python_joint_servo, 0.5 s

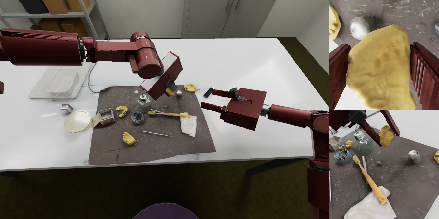R joints 145 -69 -89 -105 75 73 -27, 607 -167 141, 51 80 -32, 77 -59 -25, 92. L joints -46 87 21 -79 -95 53 60, 702 -23 78, 26 -28 -92, -65 66 -38, 41. Base. Head 0 58. Camera 296 0 560, 54 0 -84, 0 -100 0
right.servo_j([2.537, -1.202, -1.551, -1.829, 1.317, 1.279, -0.472])
right.gripper.move(0.092)
left.servo_j([-0.811, 1.511, 0.361, -1.372, -1.666, 0.931, 1.041])
left.gripper.move(0.041)
base.move(0.000, 0.000, 0.000)
head.move(0.000, 1.013)

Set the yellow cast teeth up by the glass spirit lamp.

right.servo_j([2.530, -1.289, -1.513, -1.803, 1.322, 1.296, -0.312])
left.servo_j([-0.819, 1.344, 0.418, -1.703, -1.139, 0.721, 0.365])
left.gripper.move(0.037)
head.move(0.000, 1.011)
